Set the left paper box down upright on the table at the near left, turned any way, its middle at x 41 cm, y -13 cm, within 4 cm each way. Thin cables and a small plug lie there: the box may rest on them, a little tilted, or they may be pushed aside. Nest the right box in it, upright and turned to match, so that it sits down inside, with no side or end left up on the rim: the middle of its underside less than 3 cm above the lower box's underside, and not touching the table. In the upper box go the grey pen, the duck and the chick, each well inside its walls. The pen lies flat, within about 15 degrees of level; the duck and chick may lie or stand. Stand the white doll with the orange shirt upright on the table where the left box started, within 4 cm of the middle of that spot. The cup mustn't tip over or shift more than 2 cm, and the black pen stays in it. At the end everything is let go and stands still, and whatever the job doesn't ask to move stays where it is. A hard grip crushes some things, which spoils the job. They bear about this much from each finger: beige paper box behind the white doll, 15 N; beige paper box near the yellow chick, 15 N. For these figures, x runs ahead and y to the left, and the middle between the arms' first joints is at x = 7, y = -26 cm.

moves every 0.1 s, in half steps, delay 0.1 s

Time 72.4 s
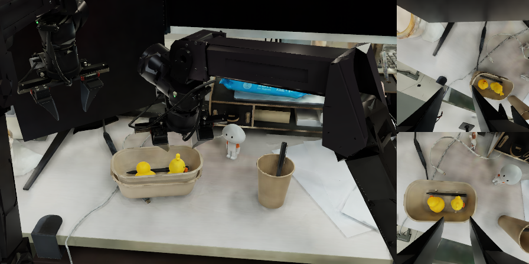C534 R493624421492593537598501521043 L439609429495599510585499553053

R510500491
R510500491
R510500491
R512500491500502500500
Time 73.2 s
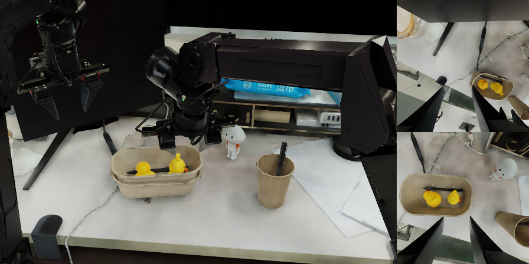C534 R497624417492593536598500521043 L439609429495599510585499553053

hold
hold
hold
hold
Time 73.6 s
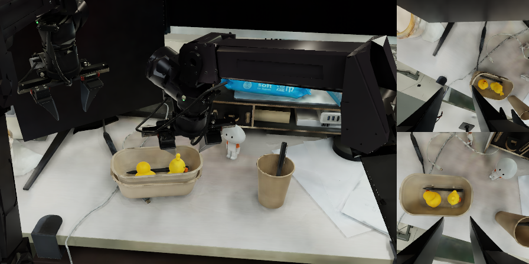C534 R497624417492593537598500521043 L439609429495599510585499553053

hold
hold
hold
hold
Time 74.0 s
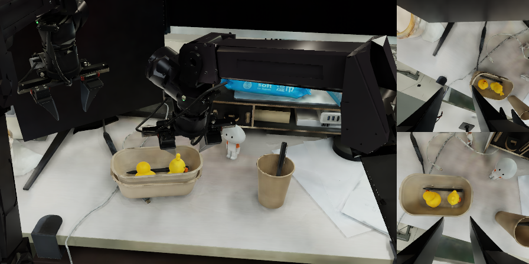C534 R497624417492593537598500520043 L439609429495599510585499553053

hold
hold
hold
hold
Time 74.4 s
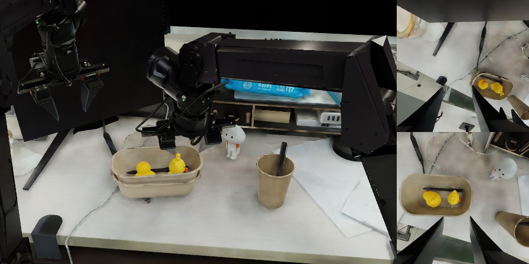C534 R497624417492593537598500520043 L439609429495599510585499553053

done
